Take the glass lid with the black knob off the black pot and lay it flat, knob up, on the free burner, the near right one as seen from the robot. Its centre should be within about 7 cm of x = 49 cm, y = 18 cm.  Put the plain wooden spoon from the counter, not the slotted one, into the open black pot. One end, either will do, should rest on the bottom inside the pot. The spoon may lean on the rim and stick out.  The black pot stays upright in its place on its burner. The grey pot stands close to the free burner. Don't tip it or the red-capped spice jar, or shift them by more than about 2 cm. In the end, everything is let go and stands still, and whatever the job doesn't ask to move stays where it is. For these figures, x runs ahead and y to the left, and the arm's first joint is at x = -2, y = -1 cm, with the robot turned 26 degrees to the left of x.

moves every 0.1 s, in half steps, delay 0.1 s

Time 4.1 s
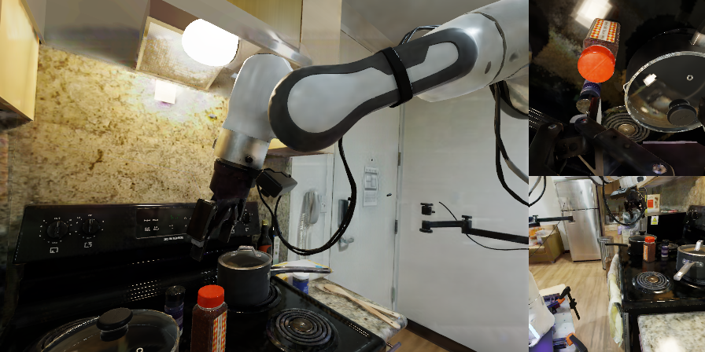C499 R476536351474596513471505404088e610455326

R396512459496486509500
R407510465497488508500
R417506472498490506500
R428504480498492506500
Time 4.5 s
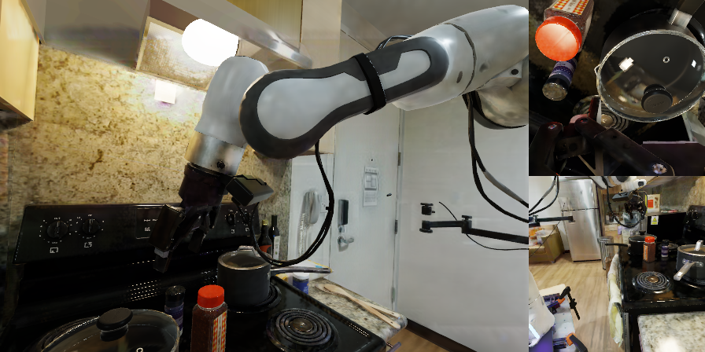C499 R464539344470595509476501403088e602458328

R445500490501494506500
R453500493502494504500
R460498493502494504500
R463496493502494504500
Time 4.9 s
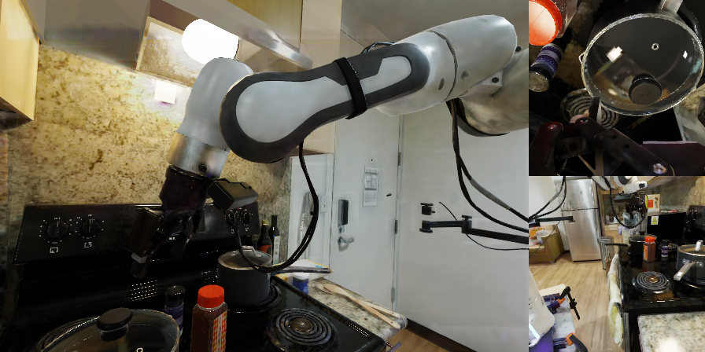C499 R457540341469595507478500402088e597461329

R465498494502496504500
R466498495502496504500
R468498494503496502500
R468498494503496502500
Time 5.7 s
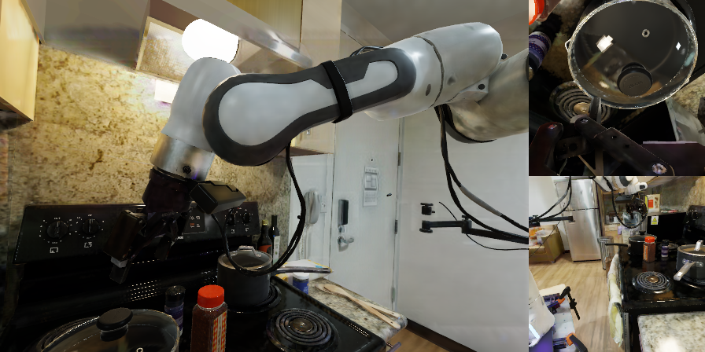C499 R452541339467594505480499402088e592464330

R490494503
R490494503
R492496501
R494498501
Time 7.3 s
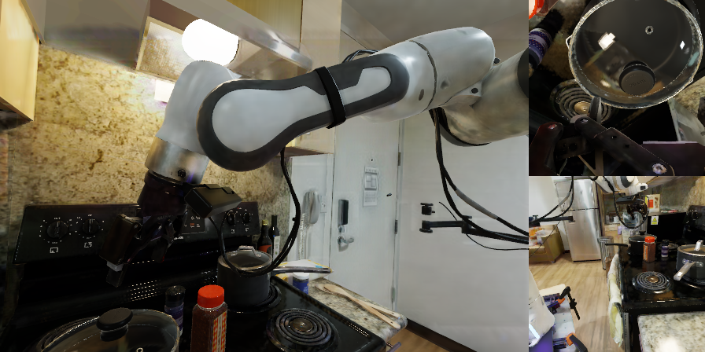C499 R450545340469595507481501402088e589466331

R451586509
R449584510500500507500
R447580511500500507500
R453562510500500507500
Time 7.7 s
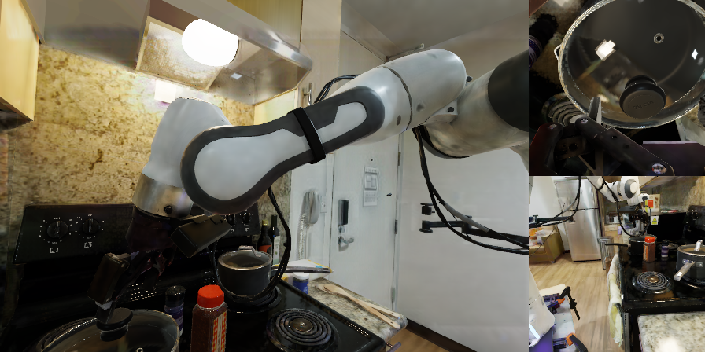C499 R446557340470595506481500402088e583471333

R460548508501500508500
R468528506501500508500
R474514506501500508500
R479504505501502506500
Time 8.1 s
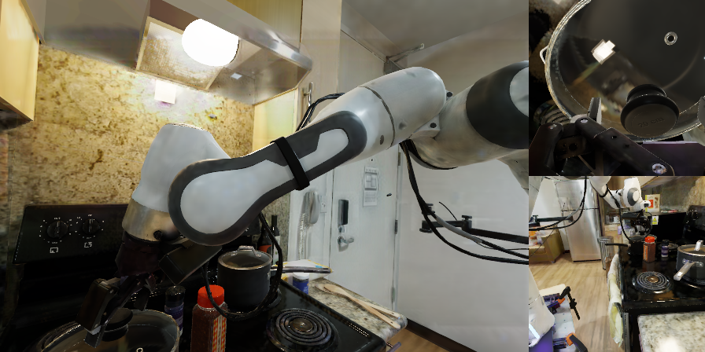C499 R443565341469595506481500402088e579475334

R484498505501502506500
R486498505501500506460
R489500505501500506460
R489502505501500506460
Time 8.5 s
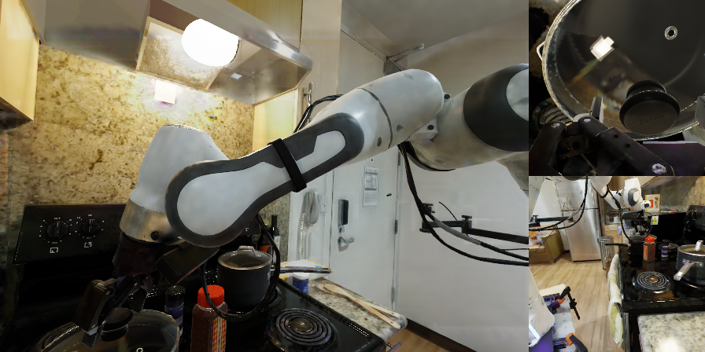C499 R442565341469595506481500402080e578476334

R490502503501500506460
R493502502502500504460
R497502500500500503460
R500502500500500500460
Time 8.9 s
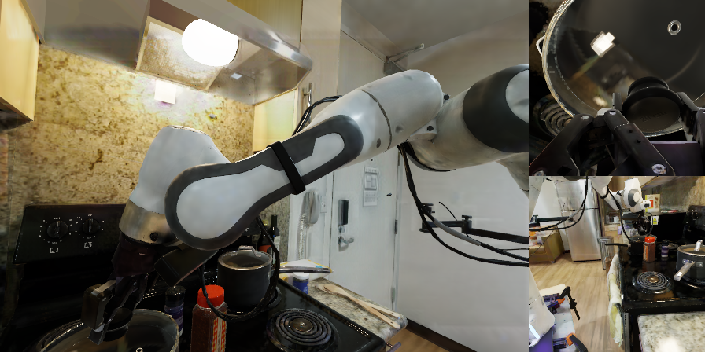C499 R440565342467594506481500402052e578476334

R500502500500500500460
R500502500500500500460
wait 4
R504490498498498499490
R508478496497496498490
R509462494
R510446493497496498490
R512426494497496498490
R513408492497496498490
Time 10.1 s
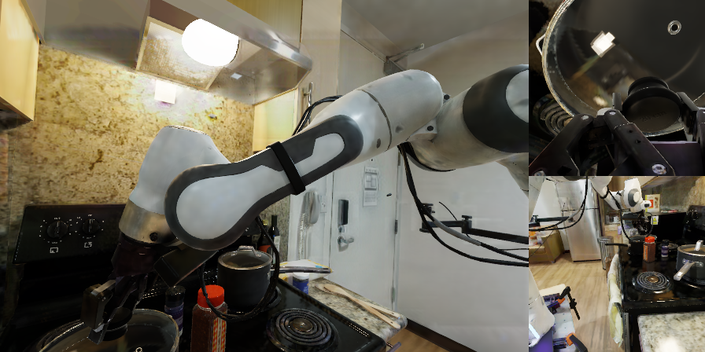C499 R440565342467594507481500402052e578476334

R518388493
R523376492497498498490
R529372494498498499490
R532372494
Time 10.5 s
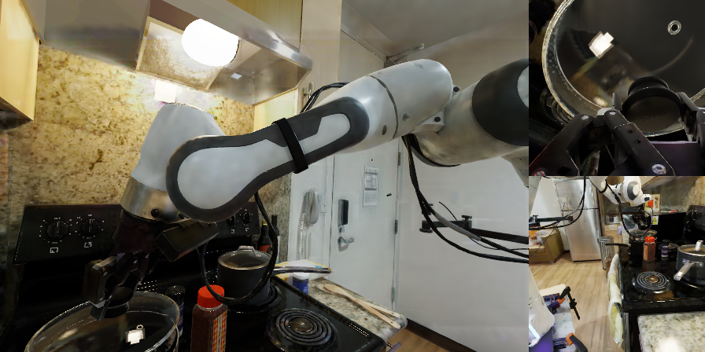C499 R440553342466594508480501402052e581473333

R530402492
R526432492
R521456491495496496490
R519470491495496496490
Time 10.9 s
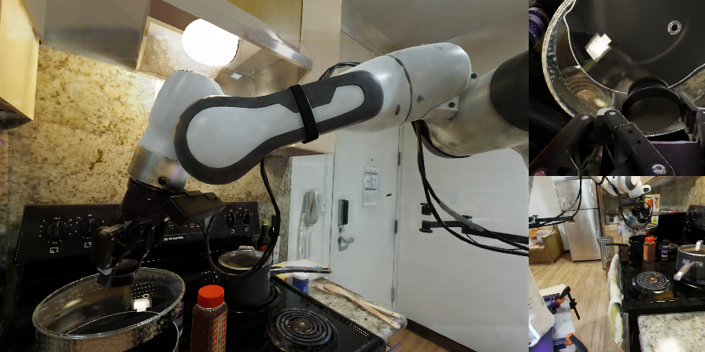C499 R442544342465593509479502402052e584470332

R519472491495496496490
R519472491495496496490
R518472493497496498490
R514474495
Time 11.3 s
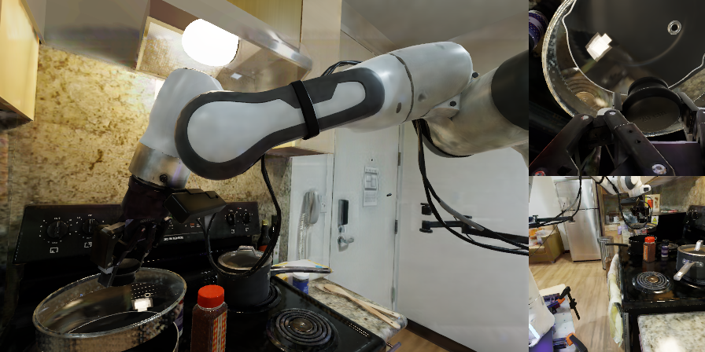C499 R443543342466594507480500402052e584470332

R508484499
R504494498
R501504498
R500510500
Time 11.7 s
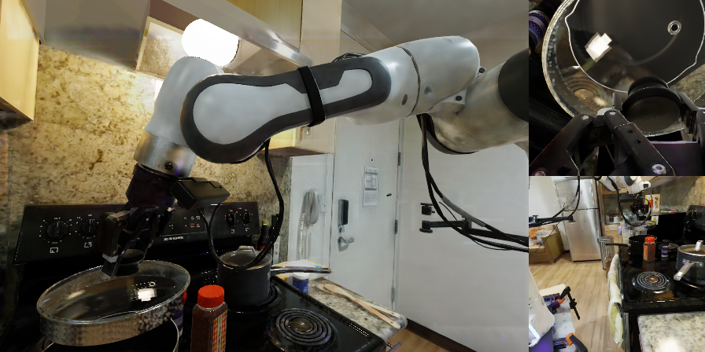C499 R444539341466594507481500402052e586468332

R499508502
R499506502
R496504502
R494502501
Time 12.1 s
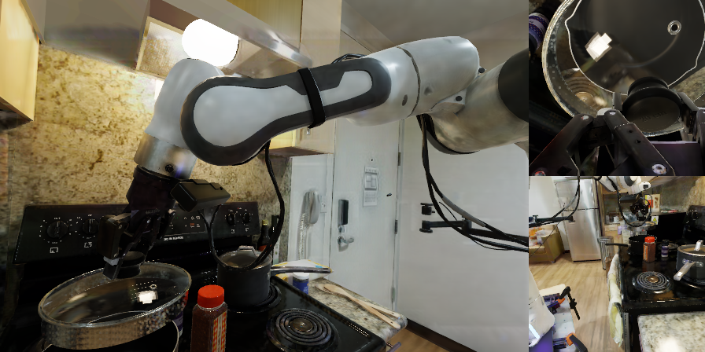C499 R445540341467594506481500402052e586468332

R494500501
R494500501
R494500501
R494500501
R494500501
R494500501
R494500501
R494500501
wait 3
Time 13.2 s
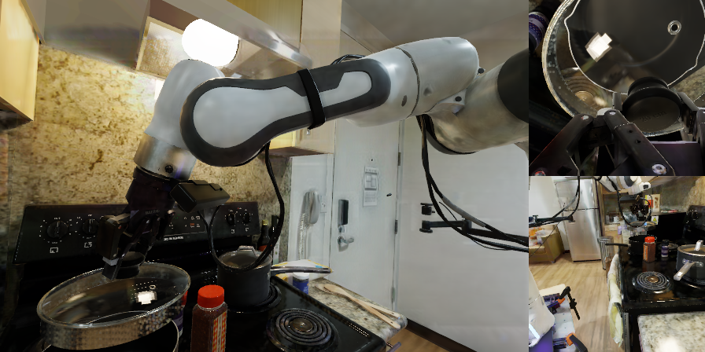C499 R444540341466594506481500402052e586468332

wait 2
R524498518501502498490
R548498533501504498490
R572498547501508498490
R594498554500508500490
R608494552500508500490
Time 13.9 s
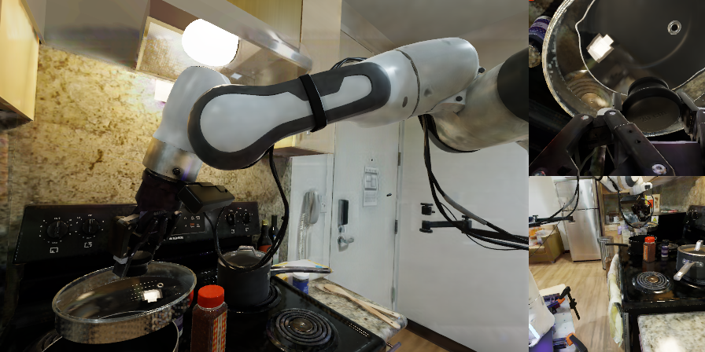C499 R447541346466594507479500402052e588467332

R615494549501508498490
R619494547501510498490
R619494544501510498490
R598496532501508498490
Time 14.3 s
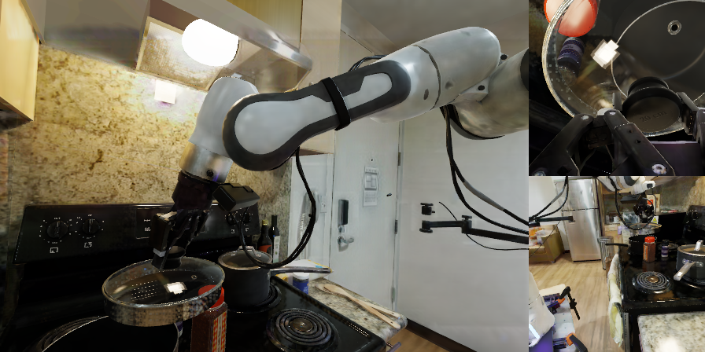C499 R459541355467594509474500404052e597461332

R595496532501508498490
R596496535500510500490
R602496540500512500490
R588496532500508500490
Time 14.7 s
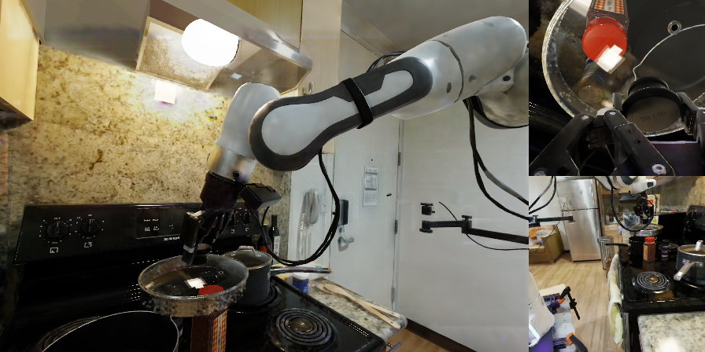C499 R471541362468594511468500405052e606457330

R591494534500508500490
R593494535500510500490
R599496540502512501490
R584496531502510501490
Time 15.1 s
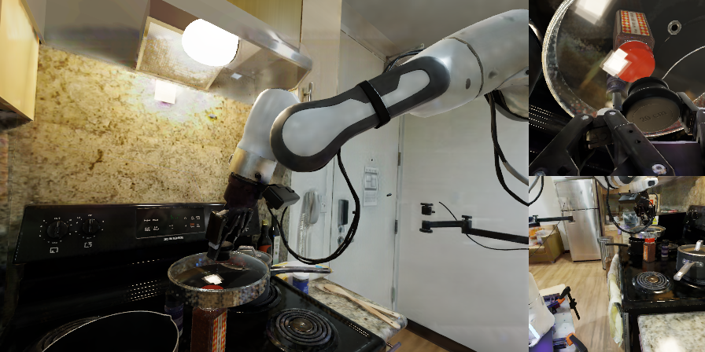C499 R481541369469594513462500407052e613454328

R586496531502510501490
R591494532500510500490
R598494539500510500490
R582494530499508502490
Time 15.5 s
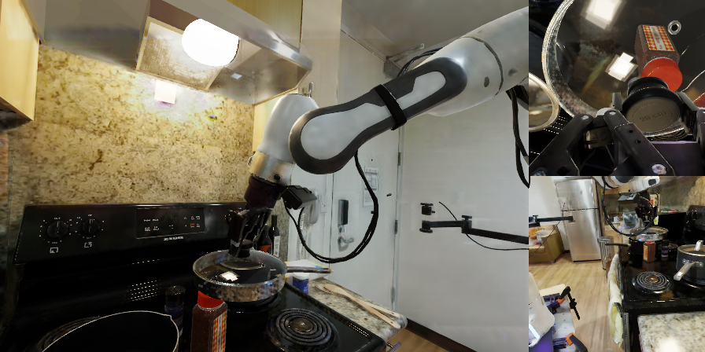C499 R490541375470594514458500409052e619452326

R585494532500508503490
R588498532500510503490
R595500537502510501490
R579498528500508500490
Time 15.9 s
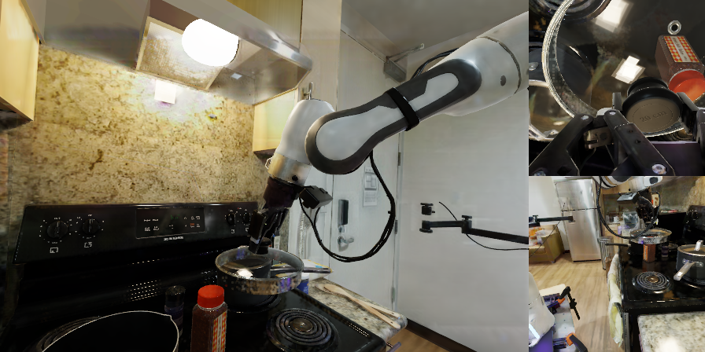C499 R501541382470594516453500412052e625451324

R580506529500508500490
R580514529499508502490
R589522535500508503490
R573518526
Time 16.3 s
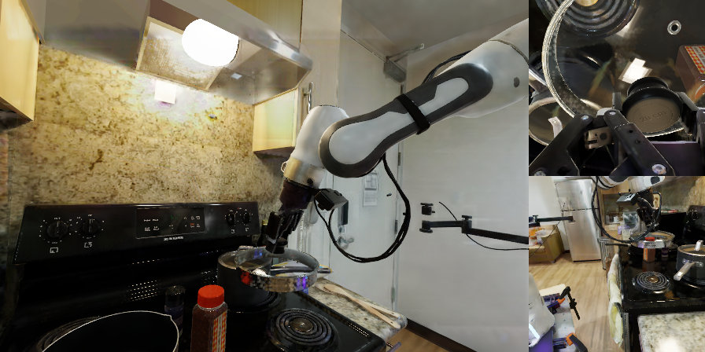C499 R512543389472594518448500415052e630450322

R570530523500504503490
R565540520500504503490
R568554522499504502490
R557544517
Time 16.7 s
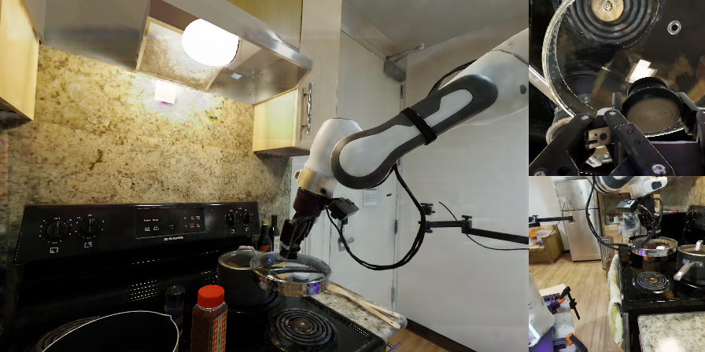C499 R521549394472594519445500416052e633450321

R548554513
R539562508
R536578509
R528566506
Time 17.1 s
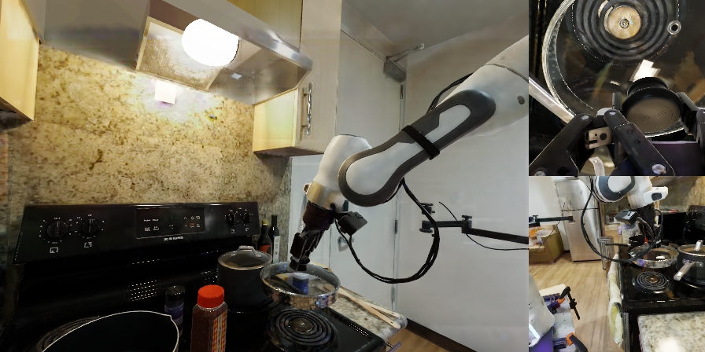C499 R527558397472594519444500417052e632450322

R521574505
R513576502
R509578501
R507564500
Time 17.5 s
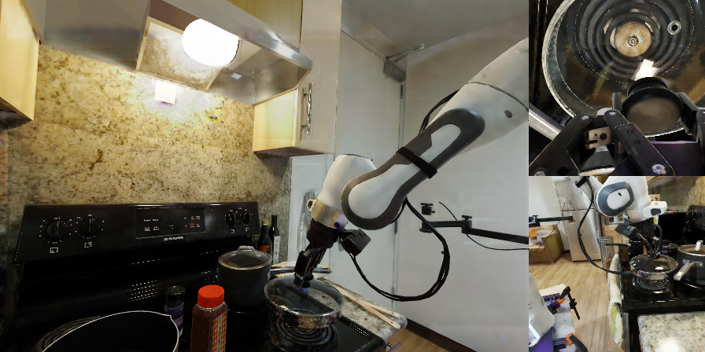C499 R529568398472594519444500417052e629451325

R506556499
R504546498
R504538498
R504534498
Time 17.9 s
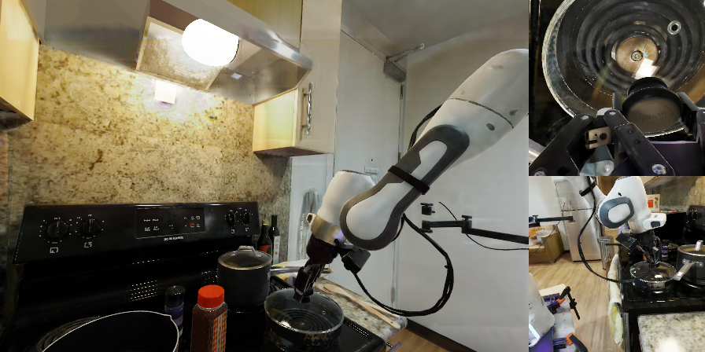C499 R529577398472594519444500417052e624452329

R504528495
R504520495
R504518495
R505518494
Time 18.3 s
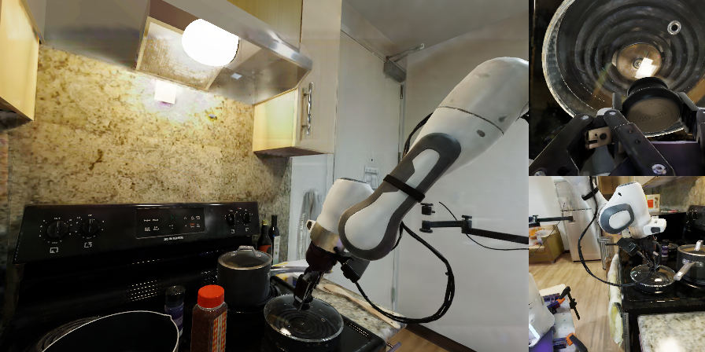C499 R529581399472594519444500417052e621452331

R505518494
R505514494
R505512494
R503510492
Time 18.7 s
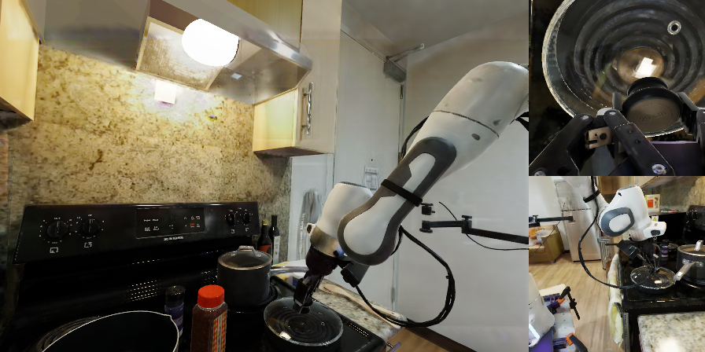C499 R529583399472594519444500417052e619453332

R503506492502500501518
R503504492502500501518
R504502491500500500518
R508506489498500499512
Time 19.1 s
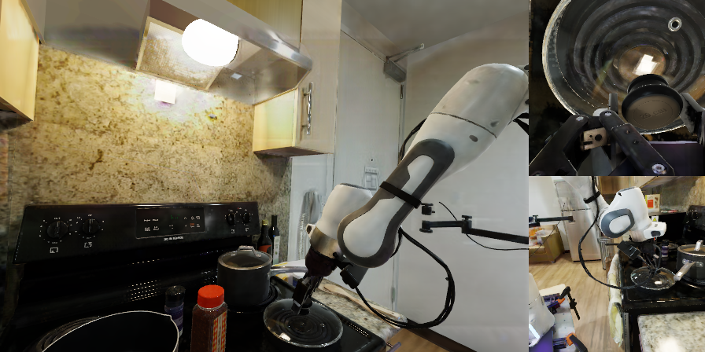C499 R528583400471594520444500417068e619453333

R511508485
R511508485
R509508487
R510504490
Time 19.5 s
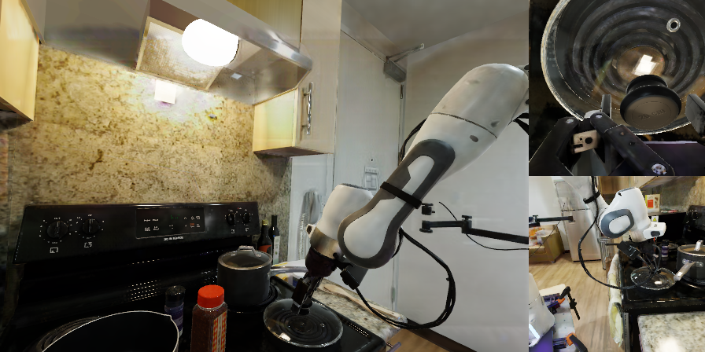C499 R529584399471594519445500417070e619453333

R506502495
R504498498
hold
hold
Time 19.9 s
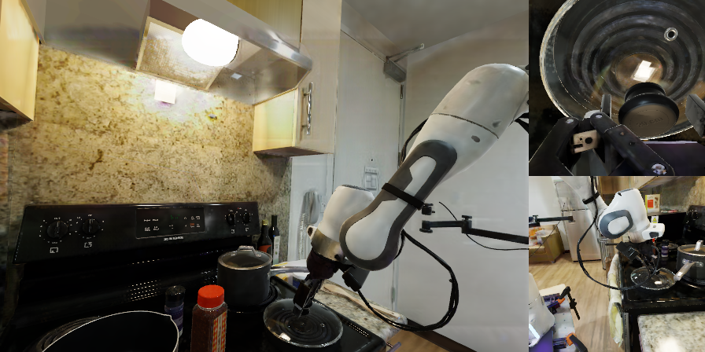C499 R530584398472594519445500417070e619453333

hold
hold
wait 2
R504478495
R507456490
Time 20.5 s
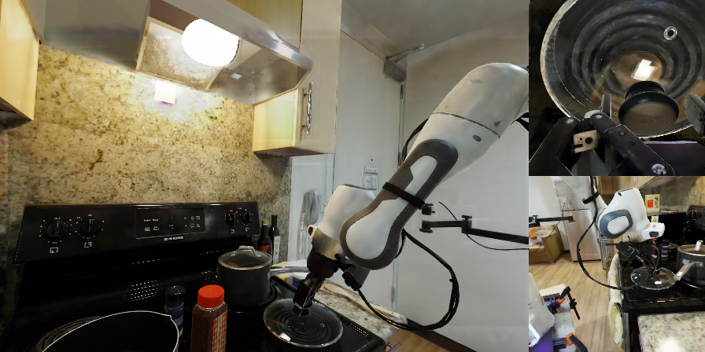C499 R530584398471594519444500417070e621453331

R517422487
R528396486501502498500
R553404499500504497500
R575422513501508496500
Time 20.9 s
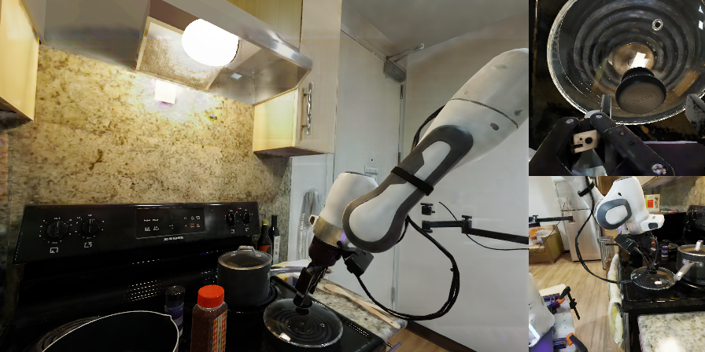C499 R531575396471594518443499418070e626451327

R588448525501508496500
R595480537500510493500
R596502545500510493500
R594516551500508493500
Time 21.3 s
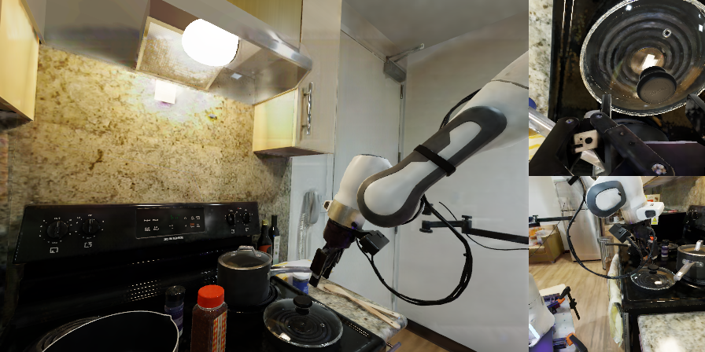C499 R541566399473595518438497422070e637450321

R594522554500508490473
R593524555500508490473
R590522556500508490477
R590520556500508490487
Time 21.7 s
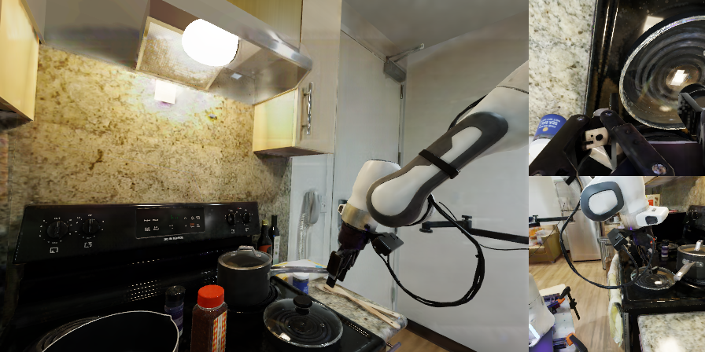C499 R555569406476596517432496427053e640450320

R590520556500508490500
R590522556500510490500
R592524557500510490500
R591528559500510490500
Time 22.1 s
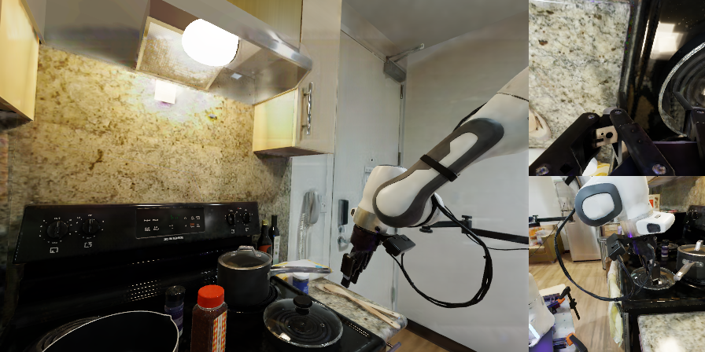C499 R567572412480596517426496433044e641450321

R591532559498508489500
R588538559498508489500
R587544561498508489500
R585546564498508489500
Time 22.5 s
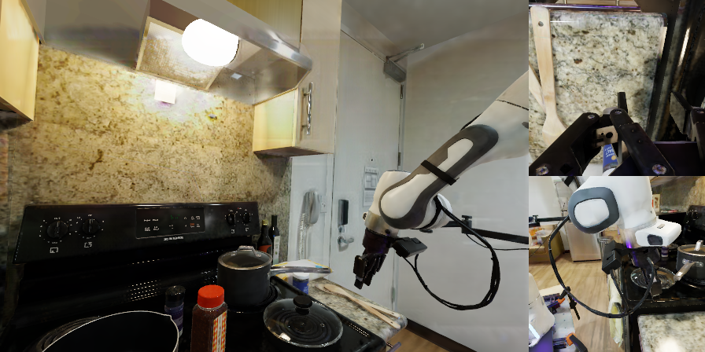C499 R580576418483597516421496439044e641450323

R581550569498508489500
R577552574500506490500
R575556577501506491500
R566558575503504492500
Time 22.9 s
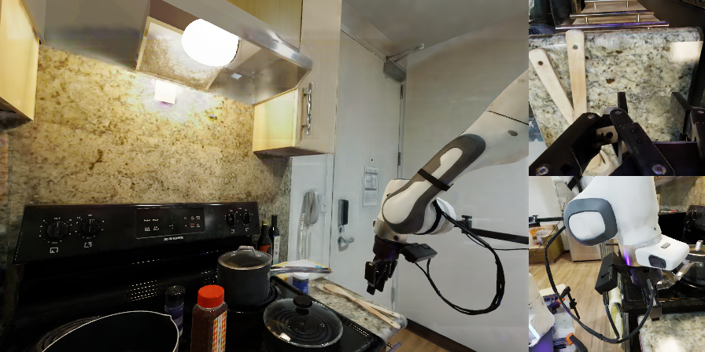C499 R593583424487598513417496445044e638451329

R557556571503504492500
R547552564505502494500
R539544558505500494500
R530534551505498494500
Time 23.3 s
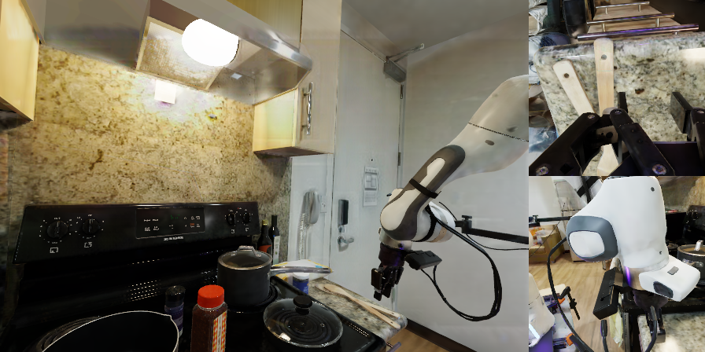C499 R599589429489599512415497448044e634452335

R526528546506498495500
R523524544506496495500
R521522543505496496500
R522522541505496496500
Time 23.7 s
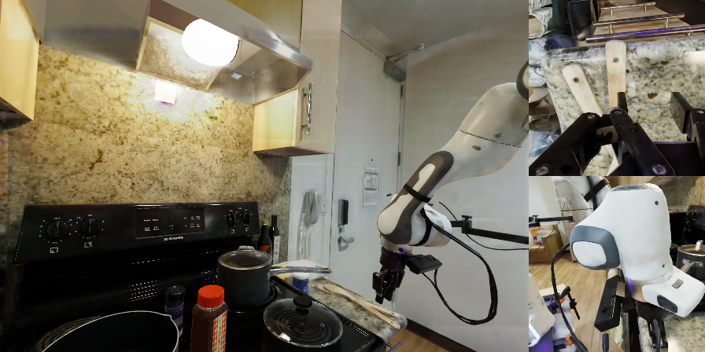C499 R602593431490599512414497448044e631453339

R522522541507496498500
R522522541508496496500
R523522539506496495500
R519518536506496495500
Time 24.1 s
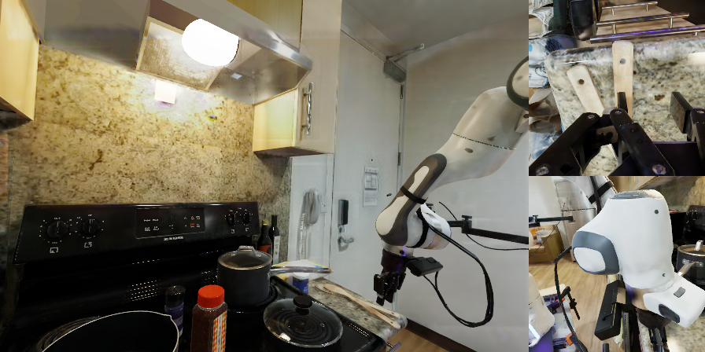C499 R603595432489599512414497449044e629453341

R517514535506496495500
R512510534505496496500
R512508531505496496500
R512508531505496496500
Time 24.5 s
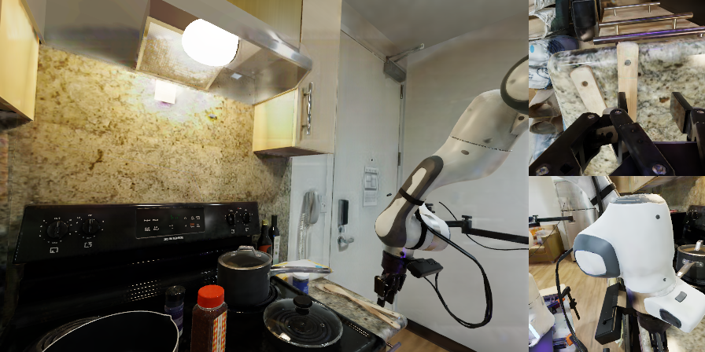C499 R604596433490599512414497449044e628454343

R512508528505496496500
R510508524505496496500
R504508518
R499504509
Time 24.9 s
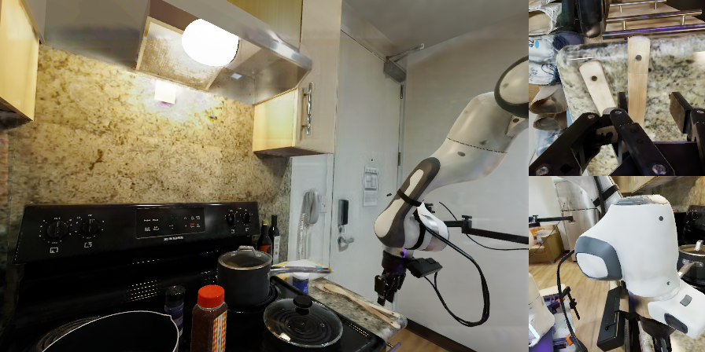C499 R606597436491599514415499448044e628454344

R496502502
hold
R498496499
R501496498
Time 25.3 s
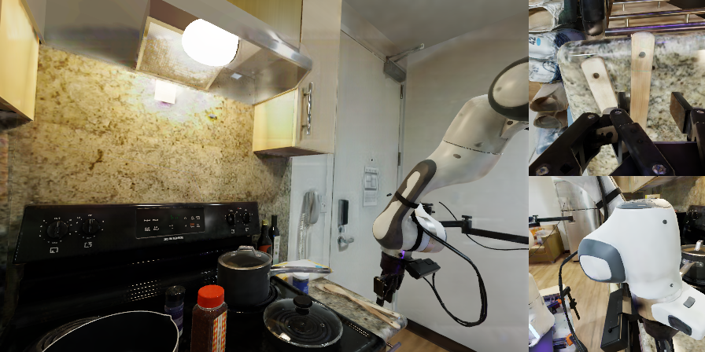C499 R606598437491599514415500447044e626455345

R501496498
R500496497
R500496497
R498496496
R498496496
R498496496
R498496496
R498498496
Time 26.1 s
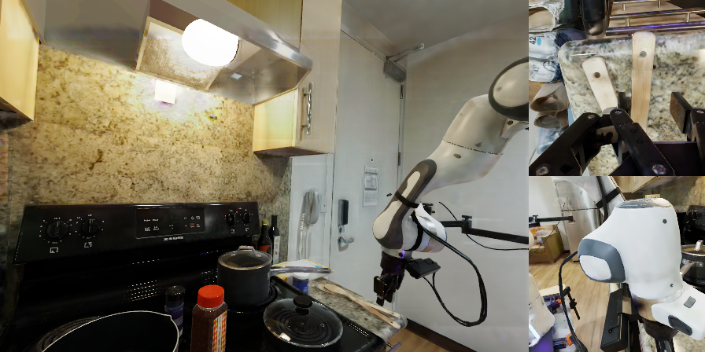C499 R606597437491599515415500447044e627455345

R499498494
R501500496
R501502496
R502502494
R501514496500500500491
R500524497500498500491
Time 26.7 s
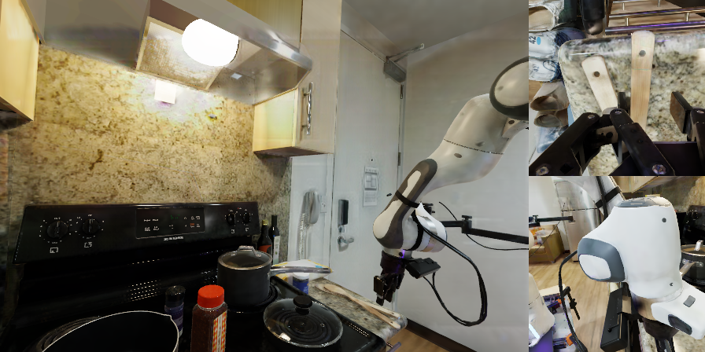C499 R606597437491599515415500447043e627455345

R497542500500496500494
R501554506
R505554511
R507554515
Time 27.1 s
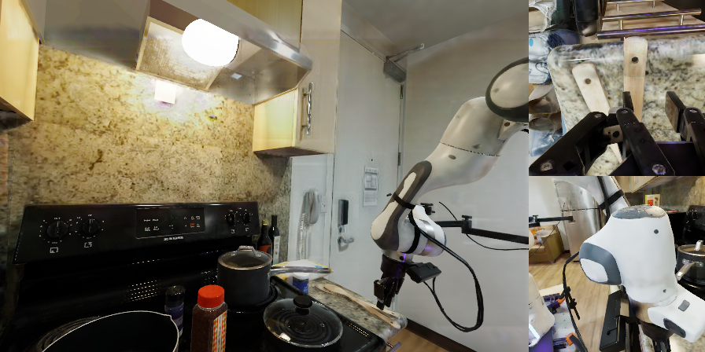C499 R604600435489598514416498446035e625455346

R504548518
R502542521
R501536526
R501532526
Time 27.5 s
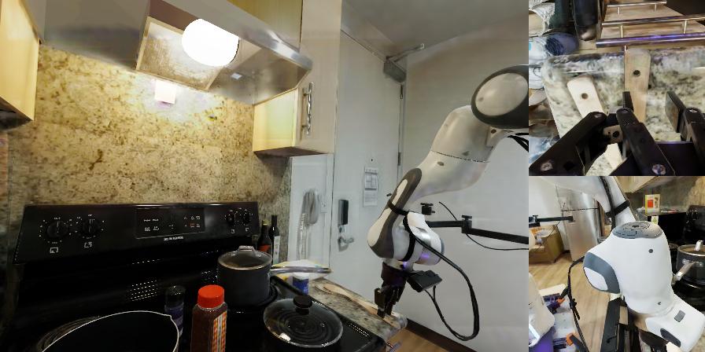C499 R605606434490599514416499446035e622458351

R501530526
R501530526
R500532524
R501528523
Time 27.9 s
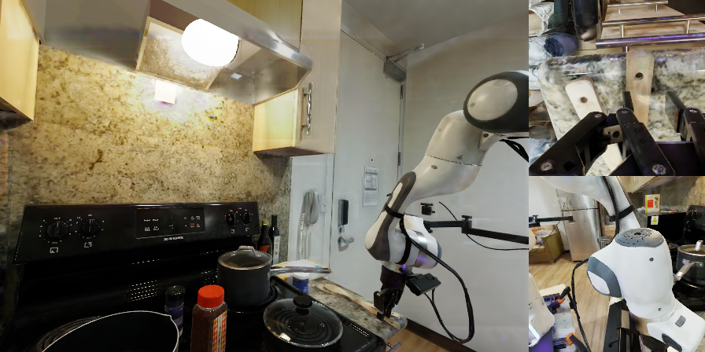C499 R604609435490599514416499446036e621459353

R502524521
R501524518
R501524518
R501524518
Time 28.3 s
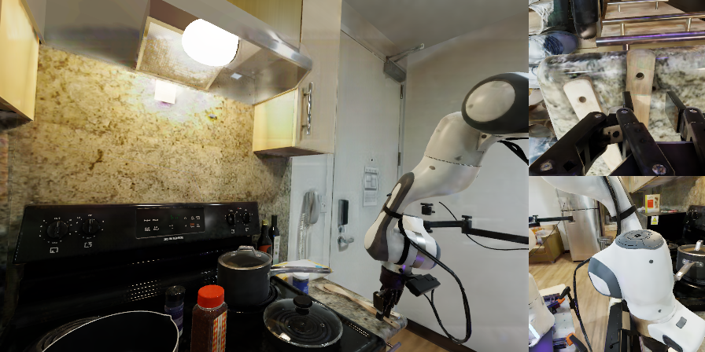C499 R604609436489598514416499446036e620459354

R504526515
R505526511
R504526508
R504526508
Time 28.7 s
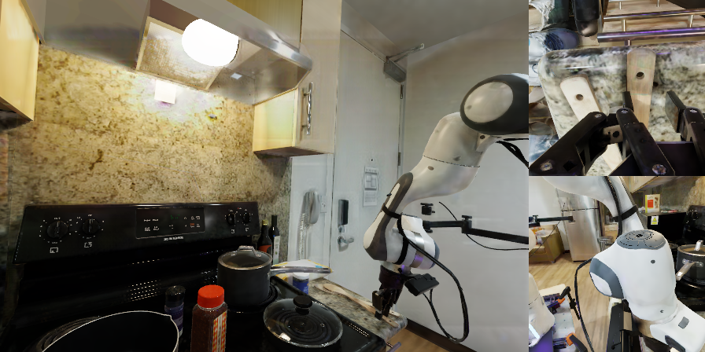C499 R604609437489598515416499446036e620459354

R502506504500498497500
R501486498498496496500
R504486505
R503486512
R502492511
R500498510
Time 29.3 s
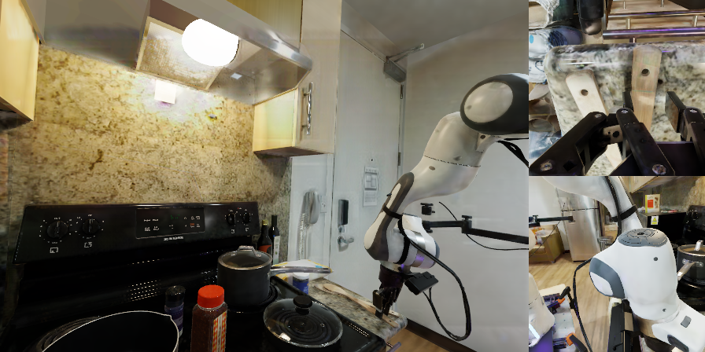C499 R605608438490598516417501444036e620459354

R501506506
R500514503
R502520501
R500524503
